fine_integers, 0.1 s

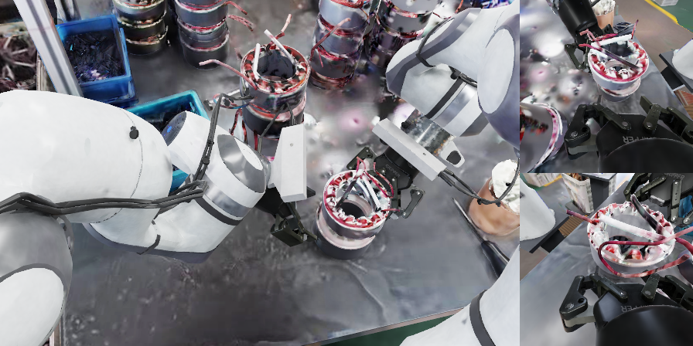R 355 -350 48, -30 63 -71, 90 43 0, 88. L 355 -244 74, -23 -66 -72, -95 33 0, 88. Camera 6 2 884, 49 -19 -85, -29 -96 4
35485,-35036,4786,-12913,-20618,-5342,8825,35518,-24425,7419,14215,-19968,5799,8793

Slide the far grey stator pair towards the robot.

35569,-35639,3705,-12959,-20633,-5242,8798,35467,-25005,4878,14244,-19951,5821,8838
